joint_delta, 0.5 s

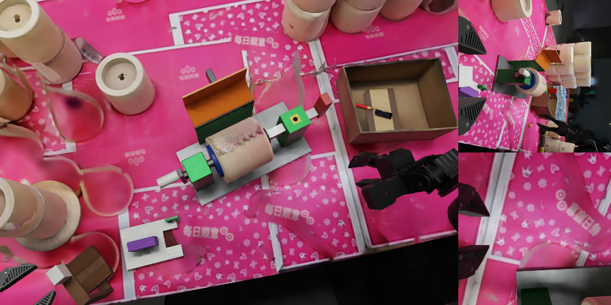R joints 46 -63 -19 -130 20 13 63, 307 -330 97, 20 20 -96, 95 19 23, 41. L joints -47 103 -110 -90 76 -61 -60, 243 400 242, 43 -85 -32, -89 -45 1, 60. Camera 213 28 1021, 24 -6 -97, -25 -97 0

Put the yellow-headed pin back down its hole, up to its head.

R483472580515696463599499 L500500500500500500500501
